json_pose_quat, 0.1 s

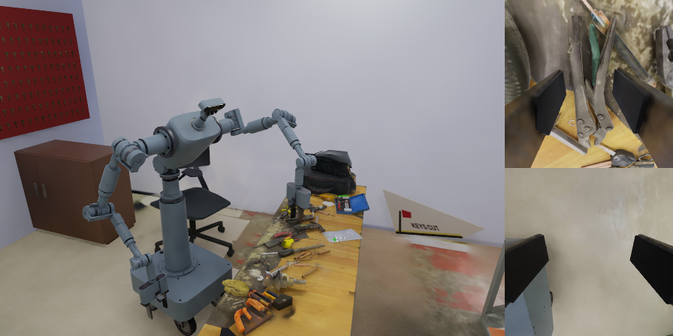R 311 -421 -415, 11 -2 -99, 2 -100 2, 88. L 778 155 31, -1 0 -100, -93 37 1, 51. Base. Camera 1524 -1200 867, -57 75 -34, 79 61 0
{"right": {"position": [0.311, -0.421, -0.415], "rotation": [0.011, 0.998, 0.011, 0.057], "gripper": 0.088}, "left": {"position": [0.778, 0.155, 0.031], "rotation": [0.004, 0.563, -0.827, -0.001], "gripper": 0.051}, "base": [0.000, 0.000, 0.000]}

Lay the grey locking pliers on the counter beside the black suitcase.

{"left": {"position": [0.778, 0.155, 0.023], "rotation": [0.004, 0.564, -0.826, -0.001], "gripper": 0.050}}
